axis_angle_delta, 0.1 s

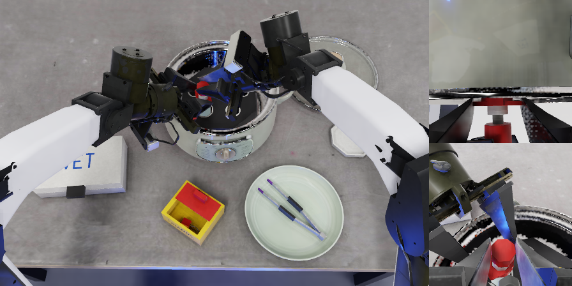R 428 47 174, 14 85 -50, 99 -16 1, 23. L 425 51 143, 49 -67 -56, 80 60 -1, 44. Camera -1 5 754, 47 2 -88, 4 -100 0

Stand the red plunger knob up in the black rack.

right position: -0.2 0.0 -0.2; rotation: 0.06 0.78 0.62 0.6; gripper: 1.1
left position: 0.0 0.0 0.0; rotation: 0.87 -0.35 -0.35 0.1; gripper: 3.0
